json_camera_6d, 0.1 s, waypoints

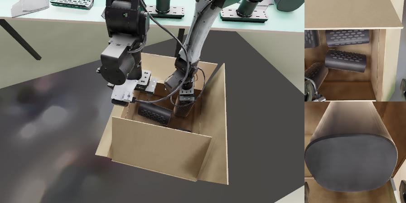R 195 -38 734, 32 47 82, 14 -88 45, 98. L -61 -24 477, -2 62 78, -98 -18 11, 98. Camera 378, -1 -47 -88
{"right": {"position": [0.195, -0.038, 0.734], "rotation": [-0.936, 0.025, 0.351, 0.145, -0.881, 0.450], "gripper": 0.098}, "left": {"position": [-0.061, -0.024, 0.477], "rotation": [-0.211, 0.763, -0.611, -0.977, -0.180, 0.113], "gripper": 0.098}}

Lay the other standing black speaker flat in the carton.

{"right": {"position": [0.194, -0.032, 0.735], "rotation": [-0.938, 0.027, 0.347, 0.144, -0.878, 0.456], "gripper": 0.098}, "left": {"position": [-0.061, -0.025, 0.476], "rotation": [-0.213, 0.763, -0.611, -0.977, -0.181, 0.114], "gripper": 0.098}}
